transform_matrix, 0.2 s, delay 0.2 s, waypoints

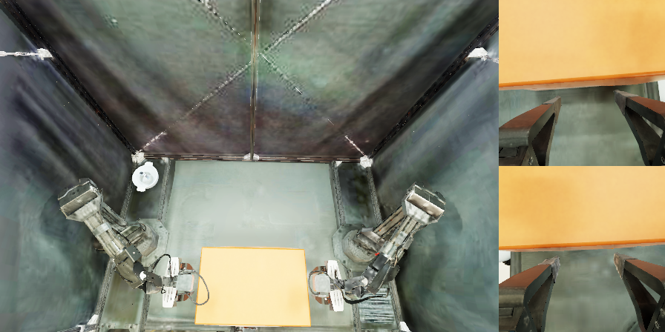R -156 -231 156, 0 56 -83, 100 1 1, 61. L -155 209 151, 1 -56 -83, -100 0 -1, 61. Camera -167 4 1136, 45 1 -90, 2 -100 1
right matrix: -0.017 1.000 0.002 -0.156 0.829 0.013 0.559 -0.231 0.559 0.011 -0.829 0.156; gripper: 0.061
left matrix: 0.000 -1.000 0.006 -0.155 -0.825 -0.003 -0.565 0.209 0.565 -0.005 -0.825 0.151; gripper: 0.061

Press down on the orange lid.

right matrix: -0.045 0.998 0.045 -0.157 0.851 0.014 0.525 -0.218 0.523 0.062 -0.850 0.170; gripper: 0.062
left matrix: -0.006 -1.000 0.005 -0.160 -0.796 0.002 -0.605 0.193 0.605 -0.008 -0.796 0.184
